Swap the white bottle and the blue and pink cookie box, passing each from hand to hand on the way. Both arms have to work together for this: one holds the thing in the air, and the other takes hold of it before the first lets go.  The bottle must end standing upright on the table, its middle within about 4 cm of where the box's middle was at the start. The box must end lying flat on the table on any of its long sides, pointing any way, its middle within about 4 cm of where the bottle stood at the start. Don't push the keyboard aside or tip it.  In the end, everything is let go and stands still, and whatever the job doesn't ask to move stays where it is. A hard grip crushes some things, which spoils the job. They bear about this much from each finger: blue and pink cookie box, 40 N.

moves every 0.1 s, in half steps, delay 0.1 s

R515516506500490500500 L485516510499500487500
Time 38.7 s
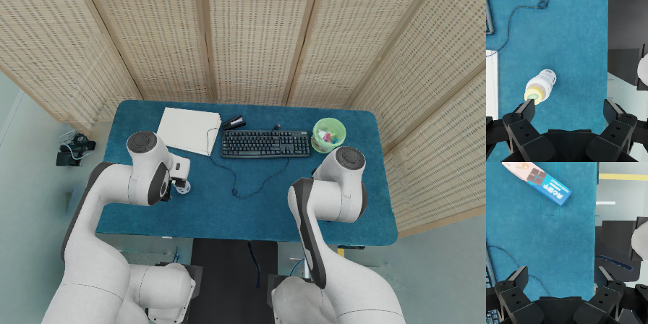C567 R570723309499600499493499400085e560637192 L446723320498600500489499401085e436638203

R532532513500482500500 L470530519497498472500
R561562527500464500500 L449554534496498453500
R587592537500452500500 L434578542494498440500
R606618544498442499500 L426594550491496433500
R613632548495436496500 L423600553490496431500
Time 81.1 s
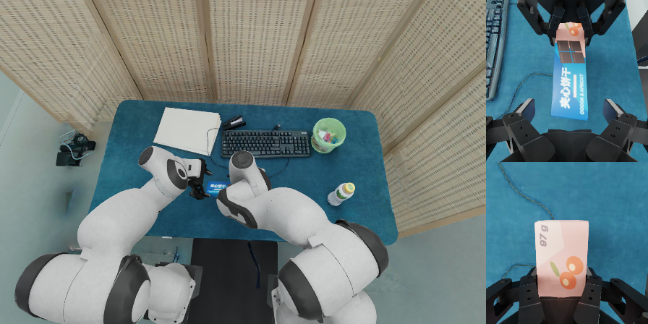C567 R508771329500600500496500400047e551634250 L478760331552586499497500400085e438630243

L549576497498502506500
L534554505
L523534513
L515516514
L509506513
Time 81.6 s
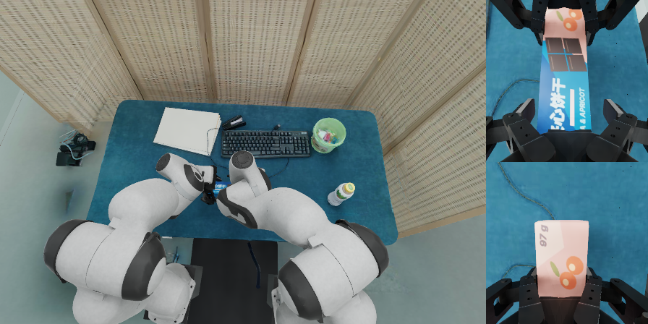C567 R508771329500600500496500400047e551634250 L486772329550586496496498400085e444631255

L506500510503500503462
L504498507504500501462
L505498505503500503465
L503500505503500503479
L503500503503500503494
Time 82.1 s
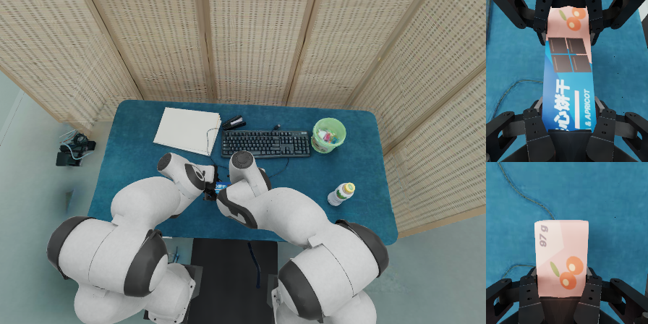C567 R508771329500600500496500400047e551634250 L486773330550586497495499400048e444632256

hold
hold
R496500501
R496500501
R496500501
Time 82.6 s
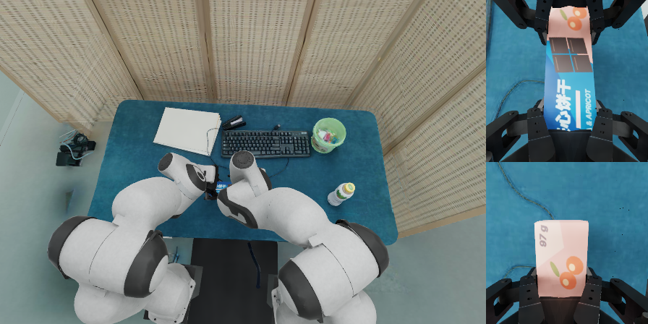C567 R508771330500600500496500400047e551634250 L486773331549587498495500400048e445632256

R496500501
R496500501
R496500501
R496500501
R496500501
R496500501
R496500501500500500538
R496498501500500500538
R496498501500500500536
R502500499498500499525
R515478498498502499513 L470498504
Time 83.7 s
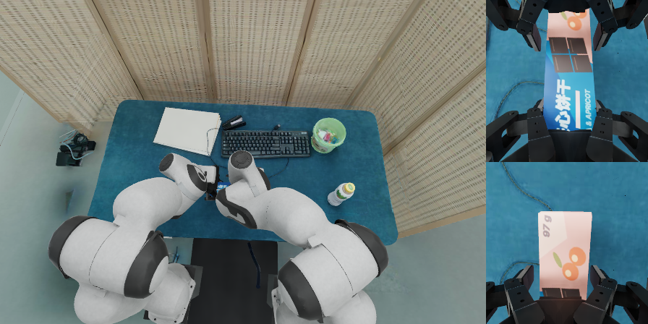C567 R506770330499600501497501400077e551634249 L487773330549587498495500400048e445632256

R526454497 L443498505
R549416495 L393498510
R572382493 L353498513
R603366489 L325494518
R623366484 L314490519499504496500
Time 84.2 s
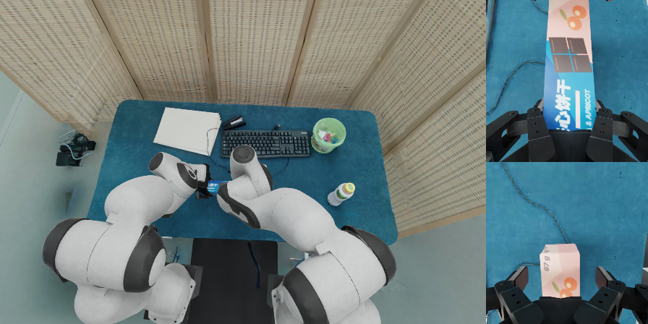C567 R512760331500600499494499400084e555632243 L470774333548588499498500400048e441632257

R639384478 L315488524500504494500
R647404472 L321486532500506494500
R634430466 L333510535499506496500
R615446465 L340538537499508498500
R574468466 L381570525496508499500
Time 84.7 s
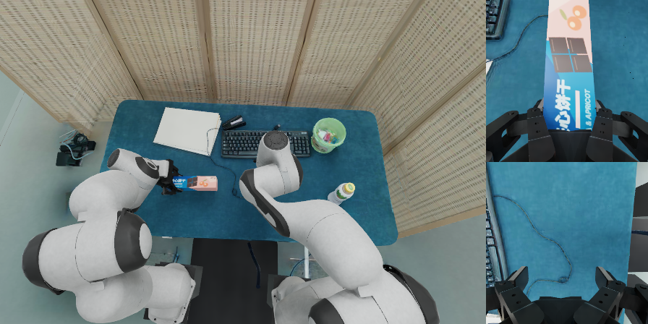C567 R533743332500600500493500400084e564630229 L440773337549587502500502400048e435633260

R542484468499494502500 L419592517494510498500
R521494470498494499500 L458584509494510498500
R514498473498494499500 L481566509497508497500
R513498475498494499500 L490546512499506496500
R513498475500494500500 L490530512
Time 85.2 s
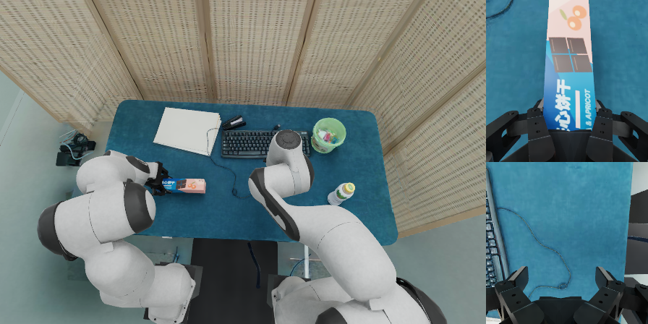C567 R538740331500600500493500400084e566630224 L428787339548587498498499400048e433639276

R512496478 L490518512
R509494482 L489512511
R509492490 L487504509505502497537
R505494495 L487502509505502497537
R504498501 L487500509503504497535
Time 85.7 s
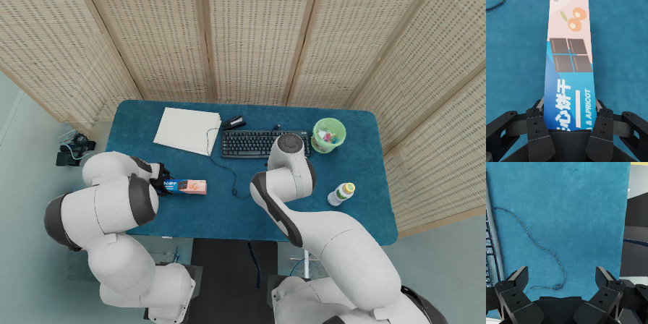C567 R540739328500600500496500400084e567630221 L429790339549587497498498400055e433641280

R501502504 L486500506502504499524
R501504504 L473478507502504499512
R499504504 L461456506
R499504504 L444416501
R499504504 L432380498
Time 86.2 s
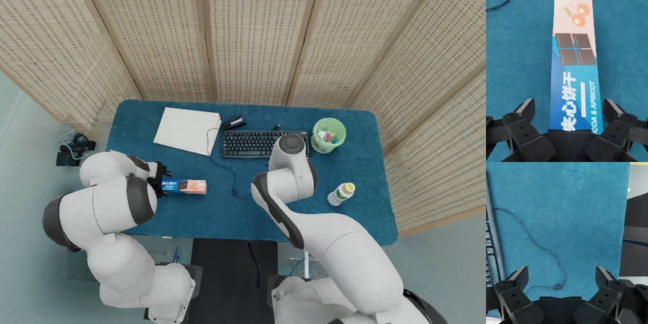C567 R540739328500600501496501400084e568630220 L424788341548587498496500400085e432640278

R499504504 L435368495
R499504504 L446370491
R499504504 L471406486
R499504504 L490444483
R499504504 L501472480
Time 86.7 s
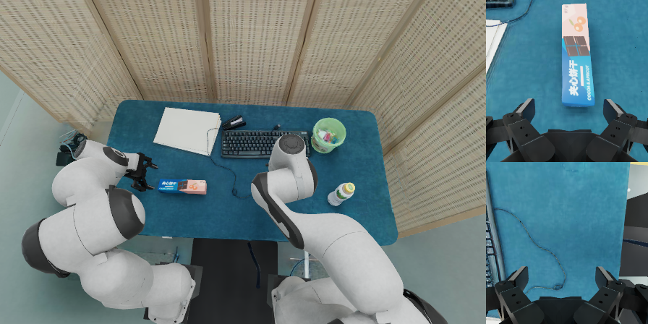C567 R540739328500600501496501400084e568630220 L414771343549587500496502400085e429636269

R499504504 L506488479494500500500
R498502506 L504490478494500500500
R498500506 L504490478494500500500
R498498506 L505490481
R498498506 L504490487
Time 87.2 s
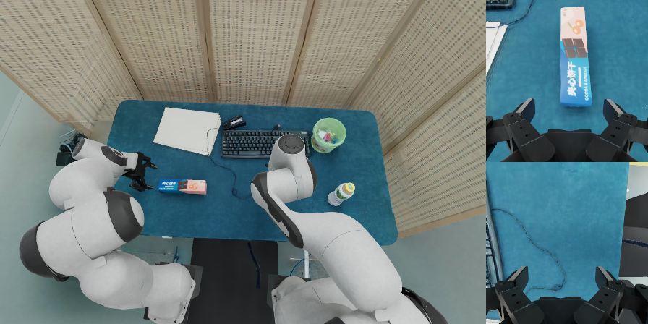C567 R540740328500600500496500400084e568630221 L414770342549587498496500400085e429635267

R498498506 L503490490
R499498504 L502490492
L503494497
L502496499
hold
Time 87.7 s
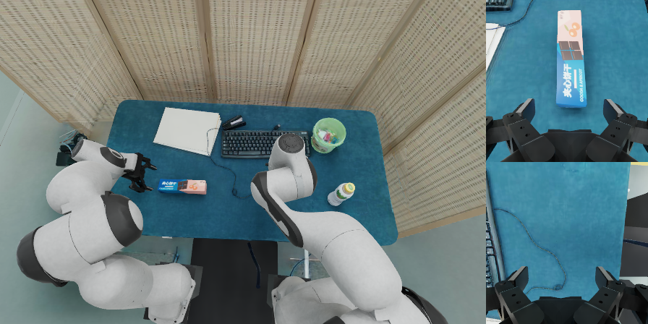C567 R540739328500600500496500400084e567630221 L415768341550587498496500400085e429634265

hold
L499504502
L499504502
L499504502
L498504501
L498504501
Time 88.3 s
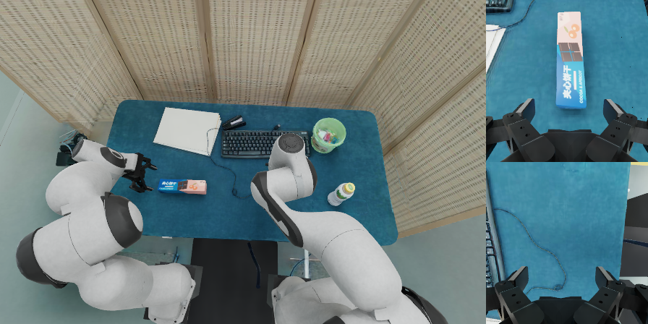C567 R540739328500600500496500400084e567630221 L415768340550587498496500400085e429634264

L498504501
L498504501
L498504501
L498504501
L498504501
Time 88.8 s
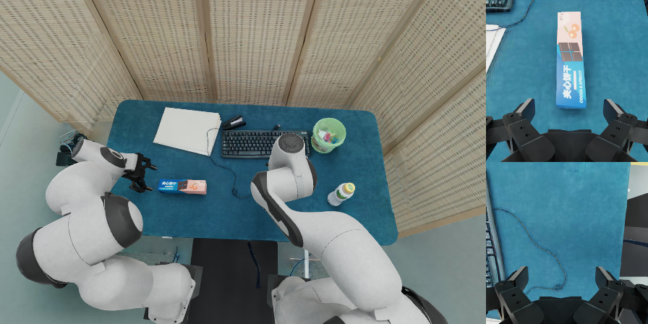C567 R540739328500600500496500400084e567630221 L415768340550587498496500400085e429634264

L498504501
L498504501
L499504502
L499504502
L499504502
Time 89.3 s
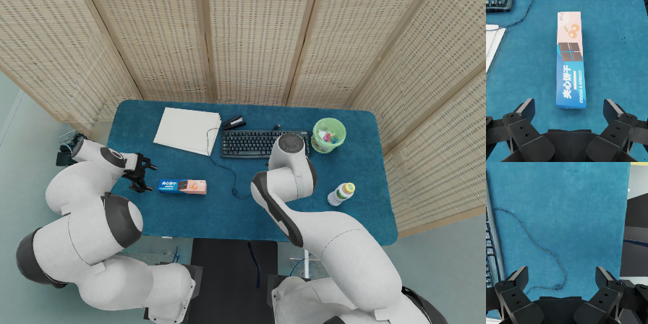C567 R540739328500600500496500400084e567630221 L415768340550587498496500400085e429634264

L499504502
L499504504
done
